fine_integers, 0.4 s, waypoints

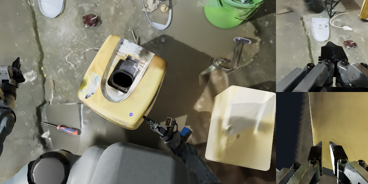R 241 19 281, 35 82 46, 18 42 -89, 13. L 337 568 433, 88 24 -42, 26 -97 0, 0. Camera 104 17 1443, 20 5 -98, 23 -97 0
24129,1873,28094,-10778,2247,-3631,1322,33675,56843,43343,-25105,-3367,-16094,0

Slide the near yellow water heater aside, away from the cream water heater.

23640,4206,28975,-10581,1908,-3361,1500,33656,56826,43330,-25157,-3481,-16003,0
